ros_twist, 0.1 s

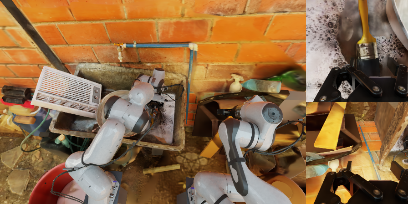R 349 -363 406, 48 0 -87, 1 100 1, 89. L 565 38 25, -34 7 -94, 14 99 2, 78. Camera -109 21 1187, 53 2 -85, 7 -100 2

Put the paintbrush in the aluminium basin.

right_twist: {linear: {x: 0.000, y: 0.000, z: 0.000}, angular: {x: 0.00, y: 0.00, z: 0.00}}
right_gripper: {position: 0.089}
left_twist: {linear: {x: 0.000, y: 0.000, z: 0.000}, angular: {x: -0.01, y: -0.01, z: -0.04}}
left_gripper: {position: 0.078}
